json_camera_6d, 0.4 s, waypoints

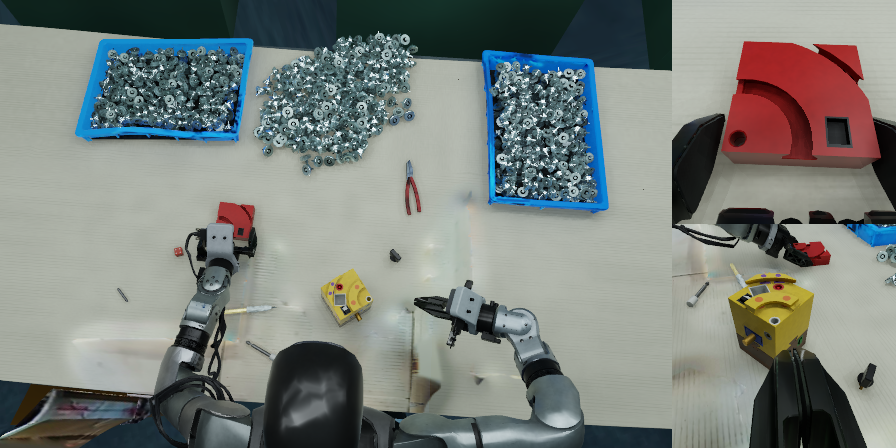R 149 139 1016, -89 -18 41, 32 -90 30, 0. L -215 12 1200, 8 -67 74, 100 9 -2, 81. Camera 1158, 1 -31 -95
{"right": {"position": [0.149, 0.139, 1.016], "rotation": [-0.315, -0.401, -0.860, 0.318, -0.899, 0.302], "gripper": 0.000}, "left": {"position": [-0.215, 0.012, 1.200], "rotation": [0.054, -0.740, -0.671, 0.996, 0.091, -0.021], "gripper": 0.081}}

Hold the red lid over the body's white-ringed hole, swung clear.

{"right": {"position": [0.149, 0.139, 1.016], "rotation": [-0.313, -0.401, -0.861, 0.319, -0.898, 0.303], "gripper": 0.000}, "left": {"position": [-0.213, 0.009, 1.203], "rotation": [0.065, -0.735, -0.675, 0.994, 0.105, -0.019], "gripper": 0.082}}
